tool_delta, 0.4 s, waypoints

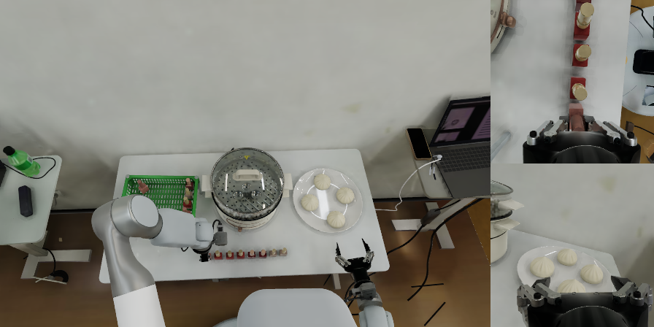R 409 1174 326, -1 32 95, 96 -25 10, 90. L -141 1316 303, -1 100 -1, 8 -1 -100, 21. Camera 1348, 1 87 49, 100 -1 0

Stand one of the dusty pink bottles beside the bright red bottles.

L500498501501500501518
